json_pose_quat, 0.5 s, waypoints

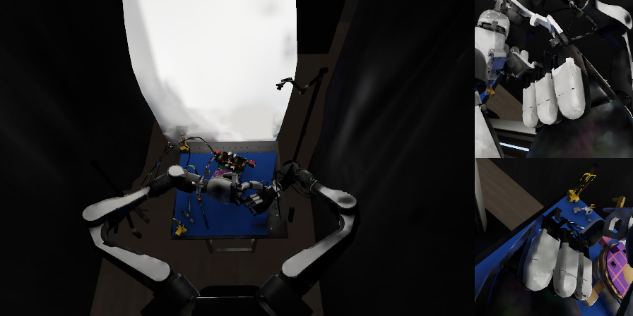R 344 -30 163, 36 93 0, 63 -24 73, 20, tips 47 97 65, 49 50 71, 27 75 4, 40 74 -11, 54 71 -26. L 362 -28 216, 19 -46 -87, -63 -74 25, 25, tips 30 -101 71, 28 -52 73, 13 -73 13, 26 -76 -3, 41 -77 -15. Camera -139 -24 1206, 53 0 -85, 0 -100 0
{"right": {"position": [0.344, -0.030, 0.163], "rotation": [0.133, -0.375, -0.600, -0.694], "gripper": 0.020, "thumb": [0.047, 0.097, 0.065], "index": [0.049, 0.050, 0.071], "middle": [0.027, 0.075, 0.004], "ring": [0.040, 0.074, -0.011], "little": [0.054, 0.071, -0.026]}, "left": {"position": [0.362, -0.028, 0.216], "rotation": [0.192, 0.917, -0.308, 0.168], "gripper": 0.025, "thumb": [0.030, -0.101, 0.071], "index": [0.028, -0.052, 0.073], "middle": [0.013, -0.073, 0.013], "ring": [0.026, -0.076, -0.003], "little": [0.041, -0.077, -0.015]}}

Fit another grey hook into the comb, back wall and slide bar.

{"right": {"gripper": 0.000}, "left": {"position": [0.342, -0.004, 0.236], "gripper": 0.032}}
